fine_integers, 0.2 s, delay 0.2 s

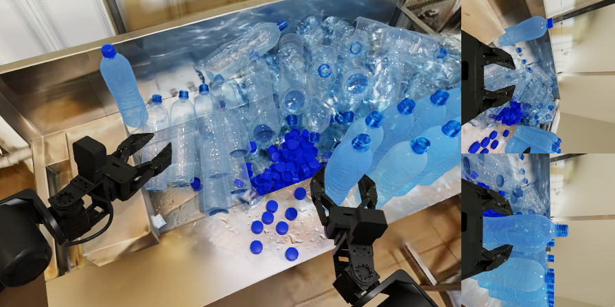R 580 -100 158, 95 27 -14, 27 -96 0, 72. L 478 300 183, 94 -13 -31, -14 -99 0, 47. Camera 172 2 797, 47 19 -86, 38 -93 0
58038,-9981,15798,-22227,-3129,-19365,7211,47838,29981,18311,24719,-1668,17958,4736

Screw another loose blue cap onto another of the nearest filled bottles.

57746,-9368,18176,-21514,-3682,-19343,3163,46877,27414,17995,24680,-2031,17555,4736
